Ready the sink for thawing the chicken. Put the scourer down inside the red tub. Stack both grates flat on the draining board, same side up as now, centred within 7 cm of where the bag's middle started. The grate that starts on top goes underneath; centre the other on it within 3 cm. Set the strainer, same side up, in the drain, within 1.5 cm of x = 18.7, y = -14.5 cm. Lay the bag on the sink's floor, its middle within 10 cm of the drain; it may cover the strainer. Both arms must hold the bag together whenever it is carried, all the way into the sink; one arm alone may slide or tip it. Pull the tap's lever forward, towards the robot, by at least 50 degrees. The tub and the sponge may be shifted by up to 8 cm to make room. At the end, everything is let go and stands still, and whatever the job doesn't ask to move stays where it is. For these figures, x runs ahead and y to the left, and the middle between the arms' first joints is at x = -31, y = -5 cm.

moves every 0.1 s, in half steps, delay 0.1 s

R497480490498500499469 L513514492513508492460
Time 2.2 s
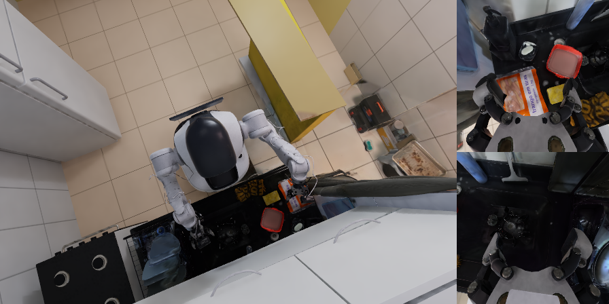C579 R467850182541559430415498448121e404841288 L604844238509559419401498487120e558834349

R496458482495500496470 L528528487525514484460
R493442472493500495480 L535530481528516480460
R492444474493502495495 L533532480530518481460
R493442472493502495500 L533532478531518479460
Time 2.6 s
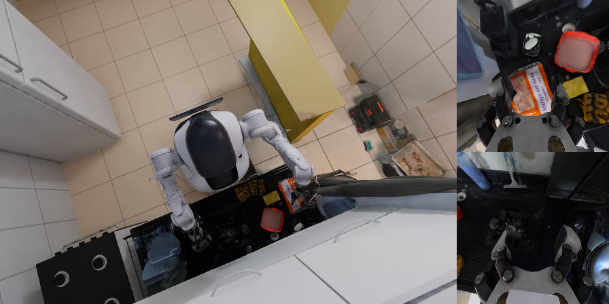C579 R467841178542556428414499448092e405841284 L610850236509572431401512499063e568831344

R494444475493500495500 L533530478531518479460e572460466
R495464483 L531530479530518481460e567456467
R498486493 L536532483531518479466
L534532483531518479482
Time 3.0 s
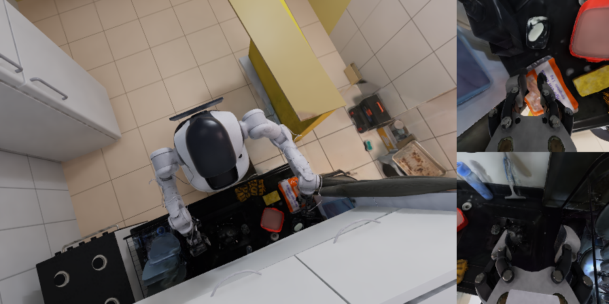C579 R466834174543553427414499448091e406841280 L617857232513584447404524515001e580824336

L533532480530516481500
Re487496495 L535530481530516481500e540456448
Re485496495 L535530481531518479500e540452448
L538530482531518479500
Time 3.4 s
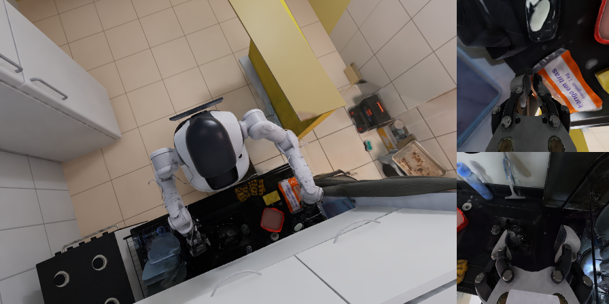C579 R466834174543553427414499448091e405841279 L624863229520591465411532533000e586817325

L532530482528516482500
L518520485517510489500
L509520488508504495500e514474479
L508522490505502498500e518474485
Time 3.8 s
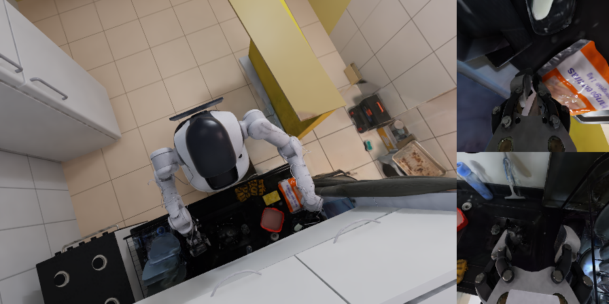C579 R466834174543553427414499448091e405840279 L628868226525593475417534543000e588812317

L515520495506502496500
L513516494
Re487496495 L505516493503502499500
Re485494495 L502516494
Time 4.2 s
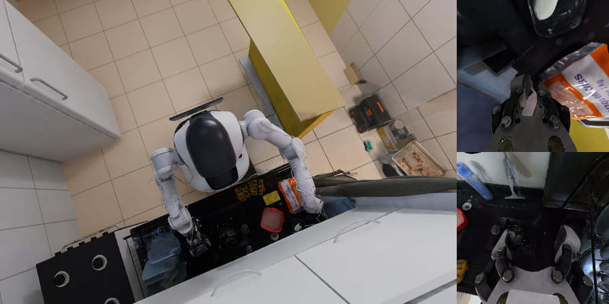C579 R466834174543552427414499449091e404840279 L631872225527593477418535545000e590809314

L502514494503502499500e508484490
L504512495503502497500e510482491
L511510500505502498500
L506506500
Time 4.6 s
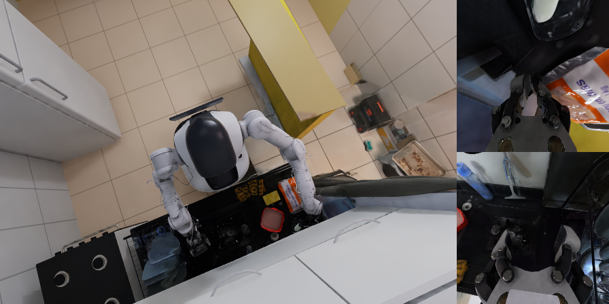C579 R466834174543553427414499448091e403840278 L632874224527594478418535546000e590807312

hold
L497502497
hold
hold
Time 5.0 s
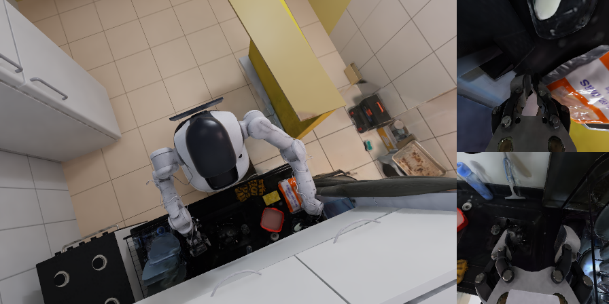C579 R466834174543553427414499448091e403840278 L632874224527594479418534547000e590807312

hold
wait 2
L499522502
L499544502
L493548512
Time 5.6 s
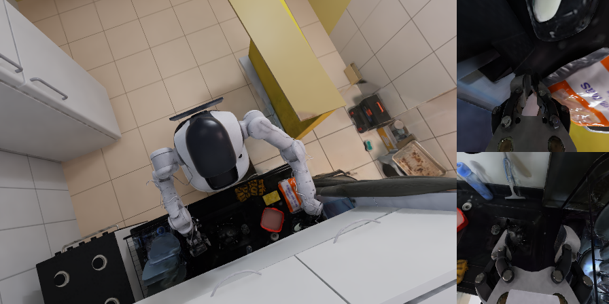C579 R466834174543553427414499448091e402840278 L632878223527594478419535547000e590808312

L487540523
L484526532
L482516538
L475512553
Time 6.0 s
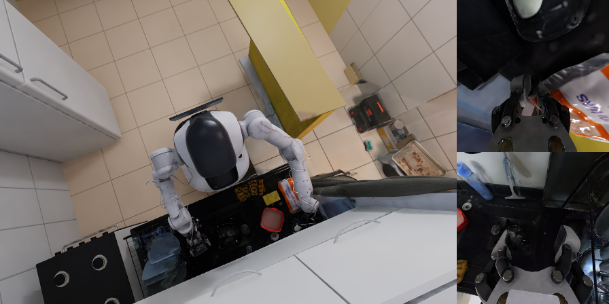C579 R466834174543553427414499448091e402840278 L629882227528593477419535547000e590810317

L467512562
L465512568
L463510567
L464510570
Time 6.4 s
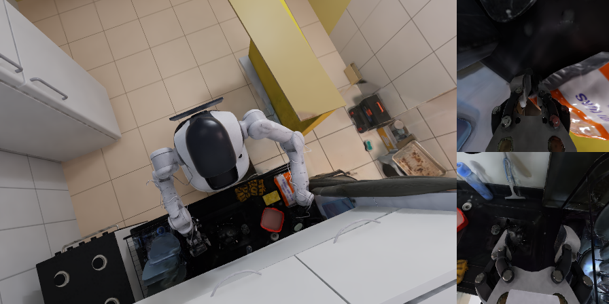C579 R466834174543553427414499448091e402840278 L622883238528593477419535547000e592811329

L465508568
L465508568
L463508567
L462508569
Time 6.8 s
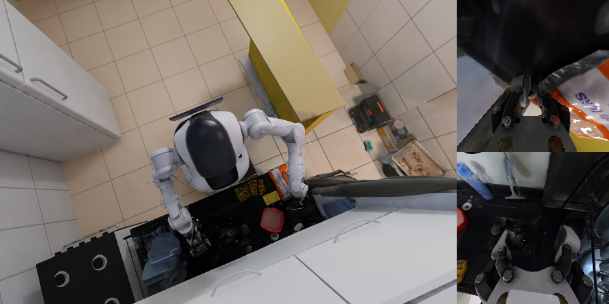C579 R466834174543553427414499448091e402840278 L616883250528593477419536546000e593810341

L460510569
L463508567
L463508567e511466551
L469508557e509468539
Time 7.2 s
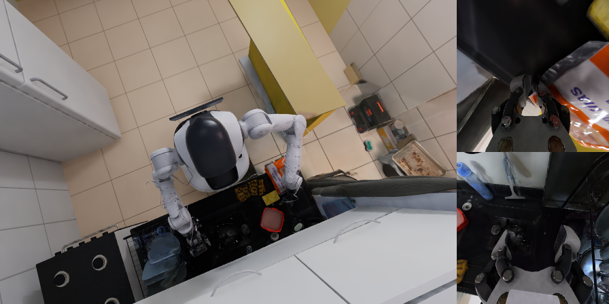C579 R466834174543553427414499448091e402840278 L609884261528593477419536546000e595806351

L475508546
L486490516
L500468489
L503436474
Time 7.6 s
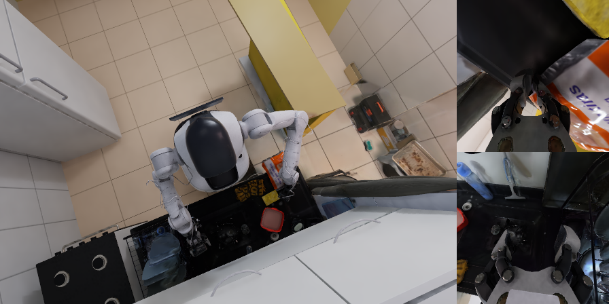C579 R466834174543553427414499448091e402840278 L605882266527594480419533548000e596802354

L497410467
L498438476
L505472487
L504494499
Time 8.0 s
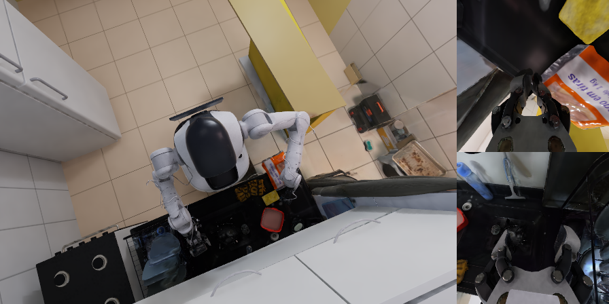C579 R466834174543553427414499448091e402840278 L604872262527594479419534547000e597801352

L504494499
L504494499
L504494499
L504496499
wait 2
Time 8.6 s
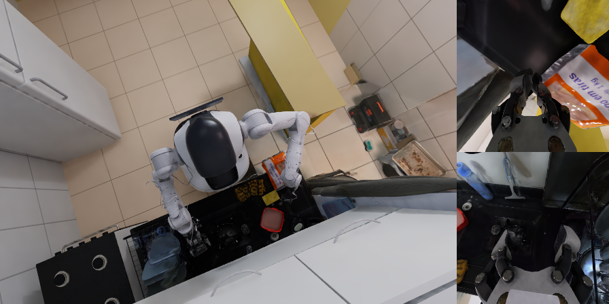C579 R466834174543553427414499448091e402840278 L605871262527594479419534547000e597802351

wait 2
L481496476494494506500
L461490454488488515500
L459488449488488517500
L463486448486488514500
L456486444485486518500e498510470
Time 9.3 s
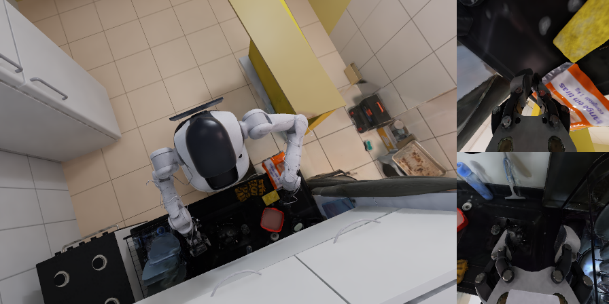C579 R466834174543553427414499448091e402840278 L598869253520594473412529537000e595806347

L461488450488488517500e504502472
L462494452489490513500
L451498446488490515500
L449498447488492517500
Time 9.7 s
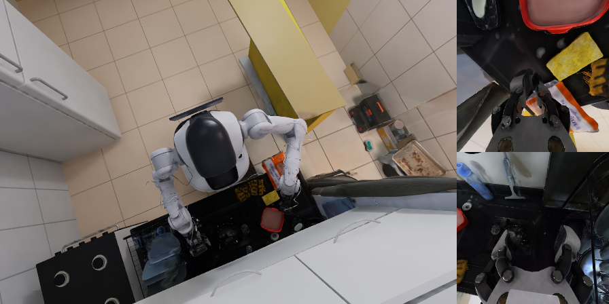C579 R466834174543553427414499448091e402840278 L590867243512593466406522526000e594808342

L451502448490490516500e491514465
L451504446490488516500e490514462
L449506446489492513500
L449510446491492514500
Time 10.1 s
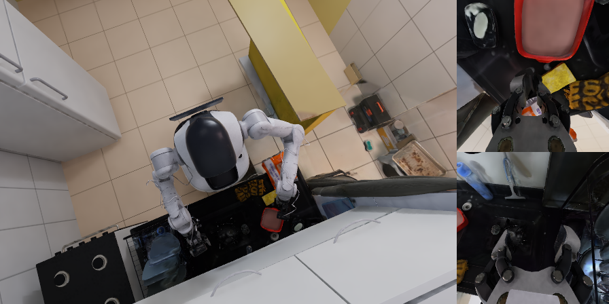C579 R466834174543553427414499448091e402840278 L581867232505591459402513516000e591813335

L449514446491492514500
L453512449491494512500
L469510469495496507500e494504476
L473508473496496505500e497500480
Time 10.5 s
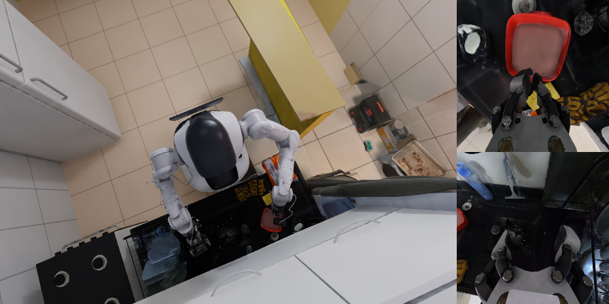C579 R466834174543553427414499448091e402840278 L573869223500589454401506510000e587817329

L475508474496498505500
L473508475496498505500
L478508479499498504500
L480506484499498504500
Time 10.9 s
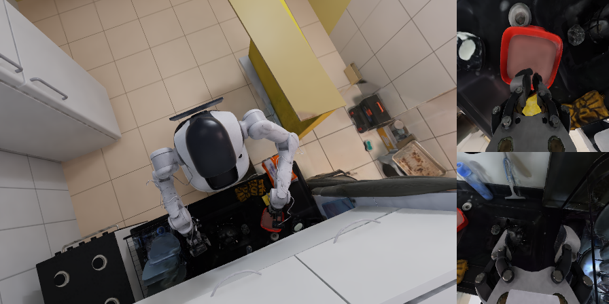C579 R466834174543553427414499448091e402840278 L570870218499588452400503507000e585818326

L482504485
L483506488497500501500
L485506488497500503500
L484506490
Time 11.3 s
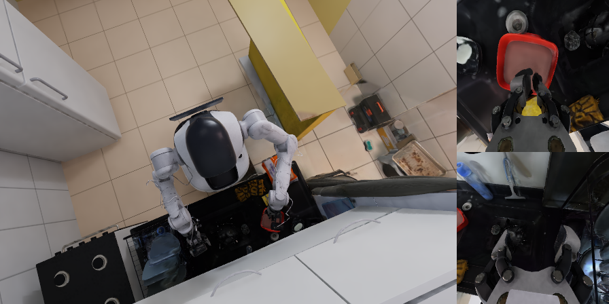C579 R466834174543553427414499448091e402840278 L568870216498587450400501506000e584819324

L484506490499500502500
L488504493
L492504497
L494504498
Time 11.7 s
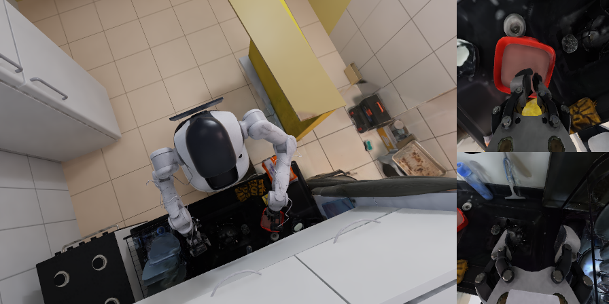C579 R466834174543553427414499448091e402840278 L566870215497586450400500505000e583820323

L494504498
L494502498
L492502499
L494502500
hold
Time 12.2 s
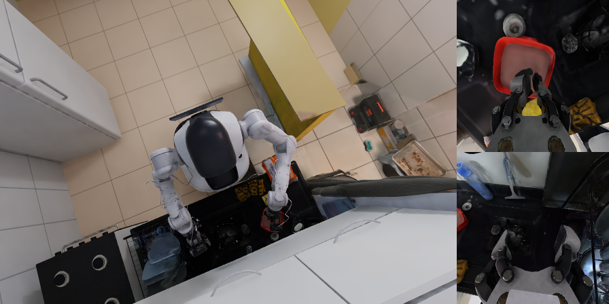C579 R466834174543553427414499448091e402840278 L566871215497587450400500506000e583820323

hold
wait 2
L501528498
L499554496
L498564510
